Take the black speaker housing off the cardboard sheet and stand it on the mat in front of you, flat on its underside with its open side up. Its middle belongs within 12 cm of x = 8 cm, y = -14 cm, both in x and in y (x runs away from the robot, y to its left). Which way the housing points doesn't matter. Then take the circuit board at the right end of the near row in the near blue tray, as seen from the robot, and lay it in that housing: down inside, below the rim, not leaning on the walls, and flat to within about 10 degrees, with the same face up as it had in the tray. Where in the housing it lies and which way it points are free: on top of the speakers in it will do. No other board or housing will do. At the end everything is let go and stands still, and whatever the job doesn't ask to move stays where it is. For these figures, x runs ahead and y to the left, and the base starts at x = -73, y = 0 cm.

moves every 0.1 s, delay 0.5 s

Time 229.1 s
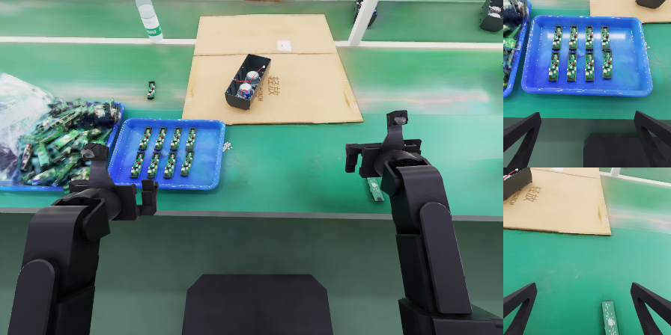C561 R573612330504555584599489502099e584608216 L438612301498572570600501502099e430602193

B519492500
B519492500
B519492500
B519492500
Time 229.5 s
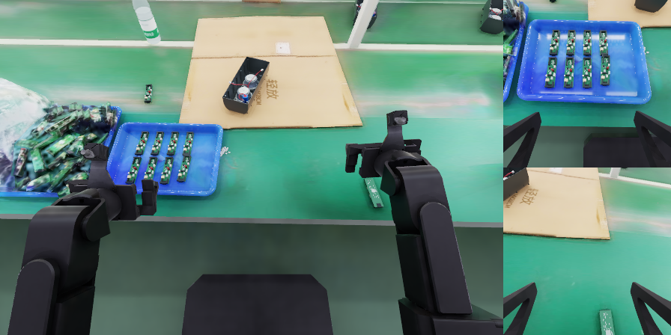C561 R573612330504555584599489502099e584608216 L438612301498572570600501502099e430602193

B519492500
B519493500
B519493500
B519493500
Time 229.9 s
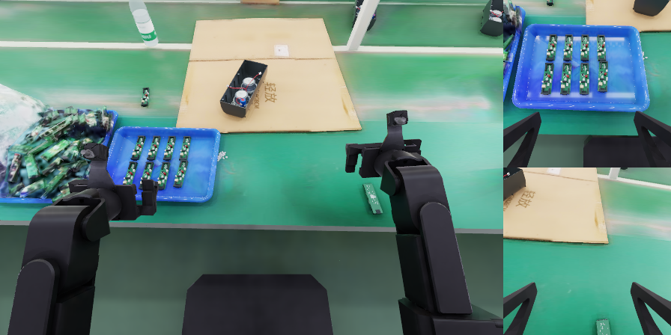C561 R573612330504555584599489502099e584608216 L438612301498572570600501502099e430602193

B519492500
B519492500
B519492500
B519492500
